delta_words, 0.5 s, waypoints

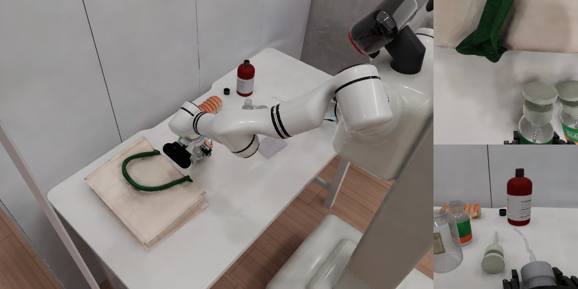R 301 951 1086, -77 39 51, 55 -1 84, 52. L -53 930 850, 7 88 47, -76 -26 59, 45. Camera 974, 0 73 68, 100 0 0

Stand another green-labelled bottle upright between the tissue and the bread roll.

R right 0 tipaway 0 close 1 L right 14 up 25 away 10 tipaway 4 cw 15 tipleft 15 close 45
